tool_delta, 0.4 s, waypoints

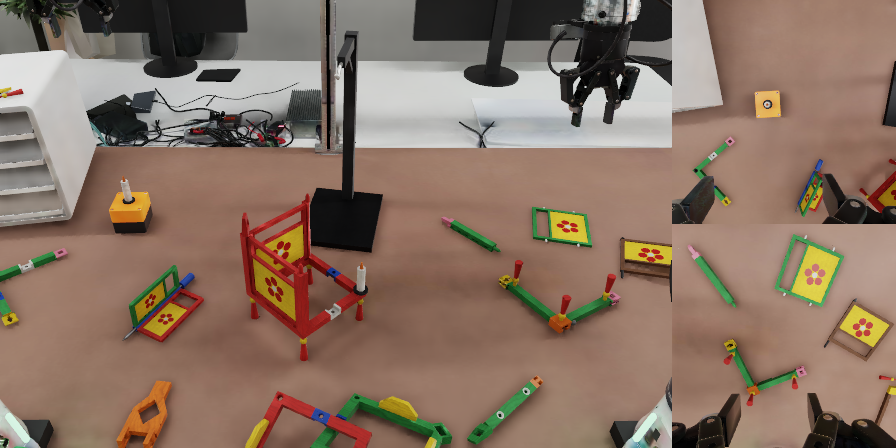R 480 477 988, 5 98 -17, 99 -2 14, 55. L -456 351 1057, 3 100 9, 100 -4 1, 84. Camera 817, 0 59 81, 100 -1 0

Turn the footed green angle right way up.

R469474568496498486492
